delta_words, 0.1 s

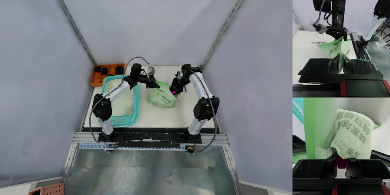R 160 752 454, -60 80 1, 78 58 -22, 20. L 69 692 485, 98 15 -14, -12 -16 -98, 11. Camera 970, -3 87 49, 100 3 0

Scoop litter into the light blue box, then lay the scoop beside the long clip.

R right 2 down 6 away 2 tipnear 10 cw 15 tipleft 4 close 20 L right 2 near 1 tipaway 2 cw 1 tipright 1 close 11
